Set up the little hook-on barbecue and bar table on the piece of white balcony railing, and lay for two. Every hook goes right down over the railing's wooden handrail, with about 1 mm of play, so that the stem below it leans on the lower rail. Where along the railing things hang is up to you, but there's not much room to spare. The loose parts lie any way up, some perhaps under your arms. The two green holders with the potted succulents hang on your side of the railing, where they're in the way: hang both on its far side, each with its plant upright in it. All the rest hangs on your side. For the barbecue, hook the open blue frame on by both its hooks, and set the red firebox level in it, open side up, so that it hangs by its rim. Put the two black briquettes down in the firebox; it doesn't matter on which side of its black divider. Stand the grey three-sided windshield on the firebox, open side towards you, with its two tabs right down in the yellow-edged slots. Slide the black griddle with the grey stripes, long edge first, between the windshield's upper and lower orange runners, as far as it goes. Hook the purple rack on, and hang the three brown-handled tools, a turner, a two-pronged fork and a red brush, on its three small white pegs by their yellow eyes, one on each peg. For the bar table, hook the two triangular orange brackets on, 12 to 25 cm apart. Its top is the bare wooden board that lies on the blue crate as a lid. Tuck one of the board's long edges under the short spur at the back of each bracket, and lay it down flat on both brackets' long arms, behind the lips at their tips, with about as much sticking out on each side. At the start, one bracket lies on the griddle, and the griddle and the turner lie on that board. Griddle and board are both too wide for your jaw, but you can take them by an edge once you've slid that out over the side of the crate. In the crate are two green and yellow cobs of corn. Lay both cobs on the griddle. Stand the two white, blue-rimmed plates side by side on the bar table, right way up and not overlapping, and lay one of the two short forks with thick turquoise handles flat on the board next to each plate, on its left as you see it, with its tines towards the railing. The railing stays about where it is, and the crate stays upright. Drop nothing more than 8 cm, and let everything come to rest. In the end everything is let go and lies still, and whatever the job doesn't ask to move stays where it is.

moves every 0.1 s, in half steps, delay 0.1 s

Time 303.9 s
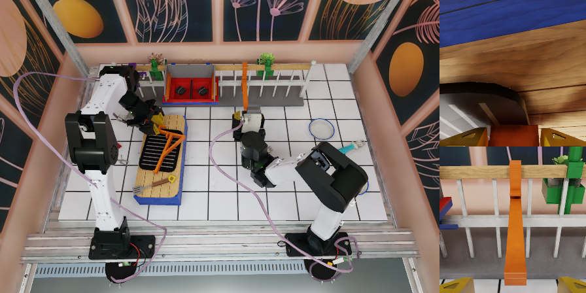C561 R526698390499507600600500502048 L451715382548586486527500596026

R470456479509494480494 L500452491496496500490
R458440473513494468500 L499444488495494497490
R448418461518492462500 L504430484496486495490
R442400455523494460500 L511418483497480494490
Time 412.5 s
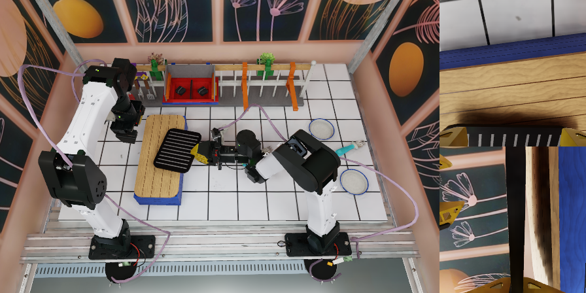C561 R480708356401508511507599490005 L436692367501600505516494599049

R545382479517562518497 L482474488512536499500
R550396484516564517497 L487480486509530500500
R550408495515566519496 L494492490504522500500
R552416505513566518497 L497498494502514501500
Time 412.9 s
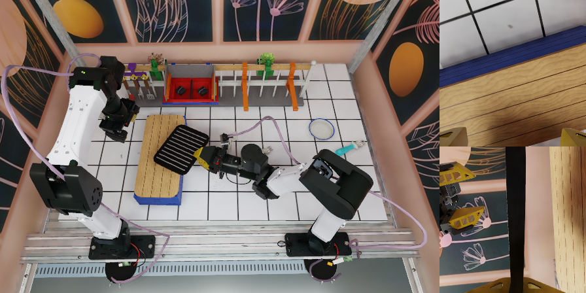C561 R483698348406508534505600493005 L433687365502599512531488594049

R549414519514568521496 L497502496500508500500
R548408526514568525497 L497504496
R542408532514568525497 L497504496
R537408536513566527496 L497504496
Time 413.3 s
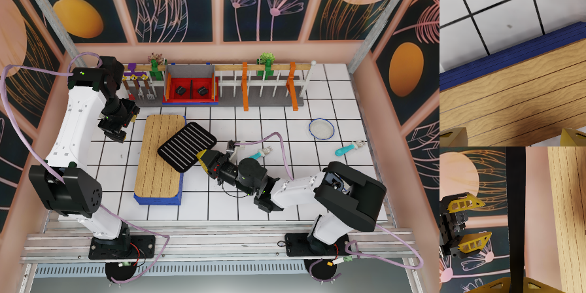C561 R486695347416508554506600494005 L433687365502599512534488593049

R529412538512566524497
R520412543512566524497
R511422542510566524497
R509442539508564518497
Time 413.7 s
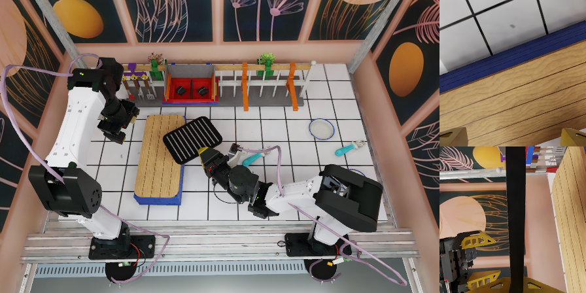C561 R486692351436506576504600495005 L433688364502599512535488593049

R503460536504564514497
R498464533505562512497
R487468536505558512496
R482474538505556512496
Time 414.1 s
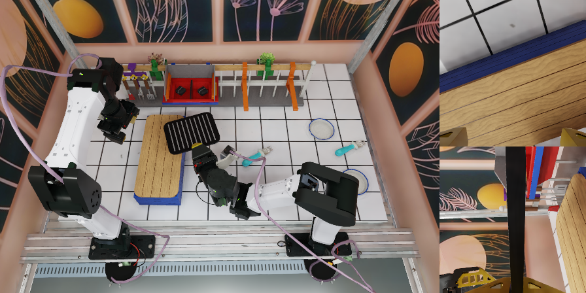C561 R482692355457506590505600496005 L433687364503599512535488593049

R489482546503548511496
R497486548503540511496
R506486544503530511497
R507484542504522514497
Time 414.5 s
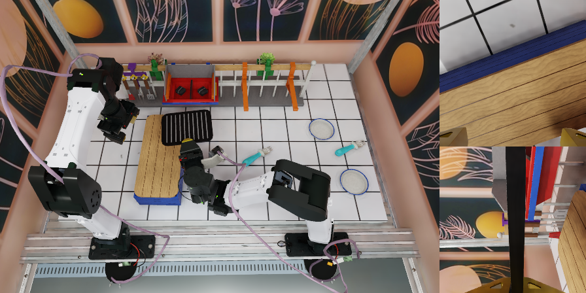C561 R476694361474505596505600496005 L433687364503599512535488593049

R506480540505516516496
R506478535507512517496
R505472530507508517497
R504466522507506520496
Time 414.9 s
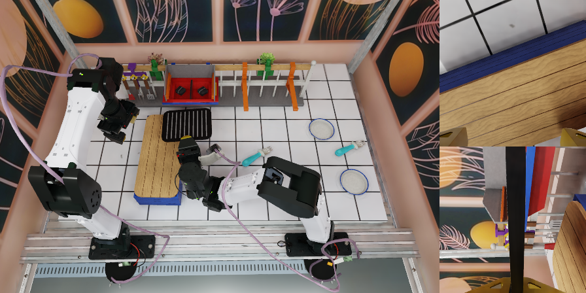C561 R476698365479506597506600495005 L433687364503599512535488593049

R501462519507506520497
R500464516507504520497
R499470515507504517497
R501472514506504514497
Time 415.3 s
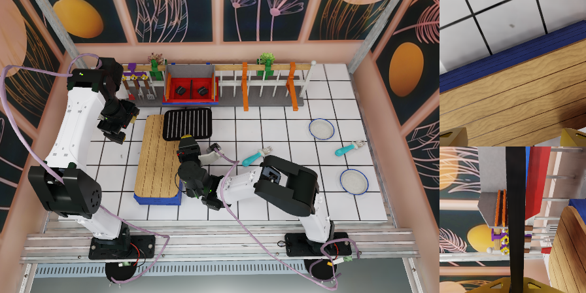C561 R476699367480506598507600495005 L433687364503599512535488593049

R501468514507504517497
R502462513507504517496
R502458510508504518497
R502458510508504518497
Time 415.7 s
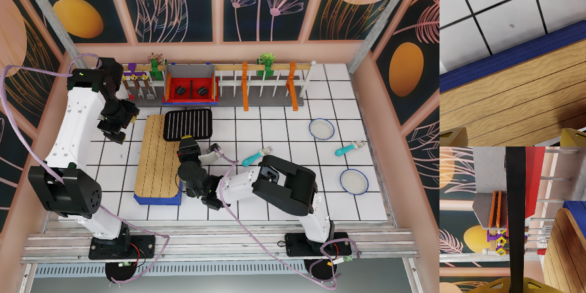C561 R476700368480507598508600495005 L433687364503599512535488593049

R502458510508504518497
R502458510508504518496
R502460508507504517497
R503470506505502512497
R504480502503502506497
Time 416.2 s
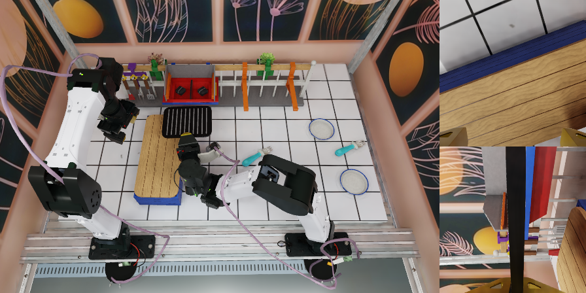C561 R475697369480504598502600497005 L433687364503599512535488593049

R504488500
R503490499
R503494499
R503494499
